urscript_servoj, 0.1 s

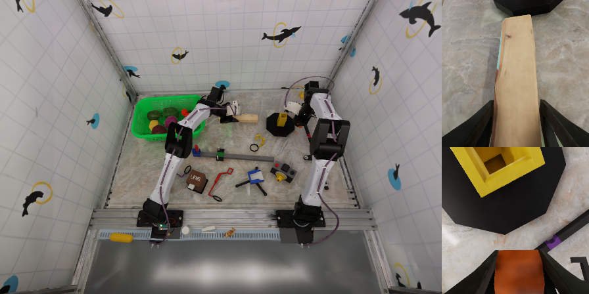R joints -7 125 107 -61 -2 -66, 465 -360 76, 19 1 -98, 84 -53 16, 36. L joints -25 154 135 -36 39 62, 526 -48 44, 15 -75 -65, -96 4 -27, 41. Camera -177 1 945, 50 4 -87, 1 -100 -4
servoj([-0.1287, 2.1820, 1.8588, -1.0606, -0.0435, -1.1450]) # right
rq_move(160) # right
servoj([-0.4403, 2.6892, 2.3543, -0.6361, 0.6771, 1.0884]) # left
rq_move(146) # left

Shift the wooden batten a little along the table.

servoj([-0.0864, 2.0467, 1.6759, -1.0254, 0.1329, -1.3031]) # right
rq_move(190) # right
servoj([-0.4349, 2.7089, 2.3664, -0.6291, 0.7239, 1.0982]) # left
rq_move(175) # left
